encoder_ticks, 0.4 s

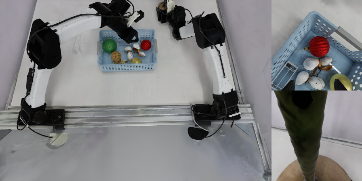R joints 16 154 94 49 -4 -1, 642 -206 28, 92 34 -19, 34 -94 -1, 68. L joints -46 129 112 -42 14 2, 366 -24 123, 17 -51 -84, -81 -56 18, 56. Camera -222 -19 876, 38 -1 -93, -3 -100 0
2226,3796,3118,2609,2001,2042,68,1529,3515,3320,1568,2211,2072,56

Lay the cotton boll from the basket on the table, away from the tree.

2225,3807,3120,2632,2001,2042,27,1521,3578,3295,1639,2184,2034,55
